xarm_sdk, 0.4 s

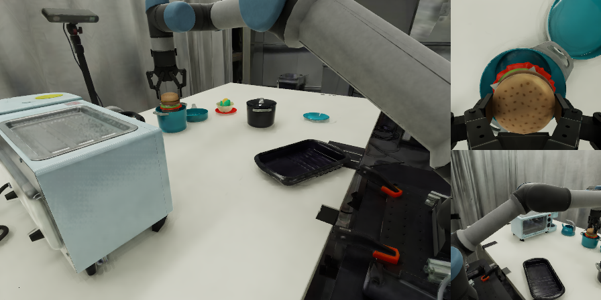R 866 -100 128, 0 0 -100, -67 -74 0, 59. Camera 187 496 348, 52 -72 -45, -82 -58 -3
arm.set_servo_cartesian([866.2, -100.4, 127.5, 180.0, -0.2, -41.9])
arm.set_gripper_position(595)

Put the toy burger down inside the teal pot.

arm.set_servo_cartesian([866.8, -99.3, 77.4, 180.0, -0.1, -41.9])
arm.set_gripper_position(195)
